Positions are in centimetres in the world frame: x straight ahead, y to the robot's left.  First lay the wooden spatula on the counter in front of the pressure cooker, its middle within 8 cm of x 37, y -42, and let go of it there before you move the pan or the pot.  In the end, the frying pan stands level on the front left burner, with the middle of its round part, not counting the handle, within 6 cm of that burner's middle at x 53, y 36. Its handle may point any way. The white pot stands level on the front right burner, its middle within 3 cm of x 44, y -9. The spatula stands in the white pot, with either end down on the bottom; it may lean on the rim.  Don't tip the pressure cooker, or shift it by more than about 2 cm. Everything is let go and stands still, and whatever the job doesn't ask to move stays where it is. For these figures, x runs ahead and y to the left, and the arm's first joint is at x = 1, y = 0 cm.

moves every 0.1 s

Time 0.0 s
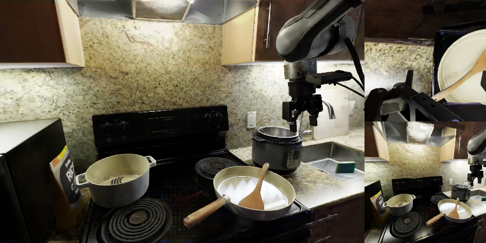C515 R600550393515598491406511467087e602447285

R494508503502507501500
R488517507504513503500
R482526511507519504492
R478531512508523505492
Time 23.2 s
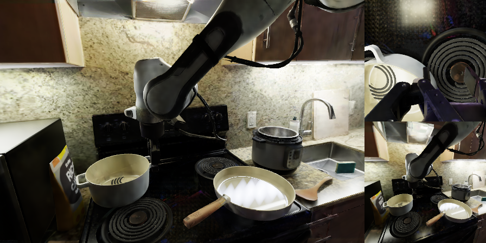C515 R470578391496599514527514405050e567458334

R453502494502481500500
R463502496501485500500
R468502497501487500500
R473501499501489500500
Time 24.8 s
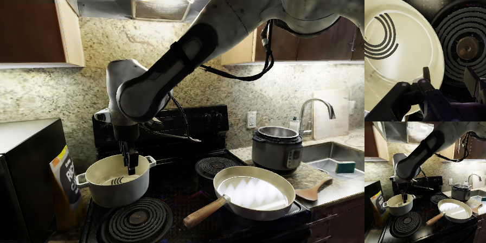C515 R451578387492599513550515415050e559465341

R495499500
R495500500
R495500499
R495500499
R495500499
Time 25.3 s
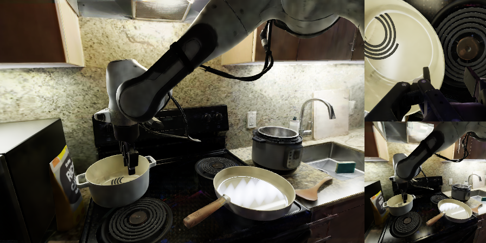C515 R451578388492599513550515415050e559466341

R495499499
R496499500
R497500500
R498500500
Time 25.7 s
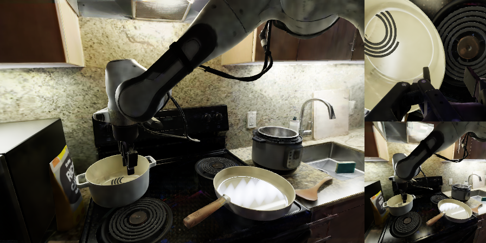C515 R450578387492599513552515416050e559466341

hold
hold
hold
hold
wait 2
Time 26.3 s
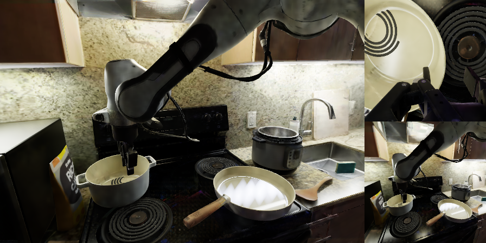C515 R450578387492599513552516416050e558466341

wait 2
R499509499
R498517497
R496532497
R494543499
R493542502501502502500
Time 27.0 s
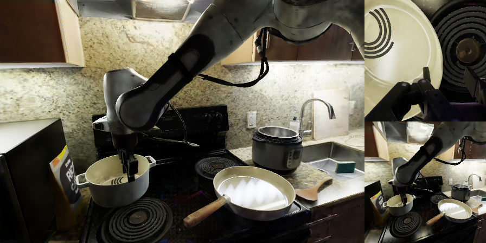C515 R450586386494599513554514417050e556469343

R492541504501503503495
R492535506501503503495
R492530507501503503500
R492524507501503503500
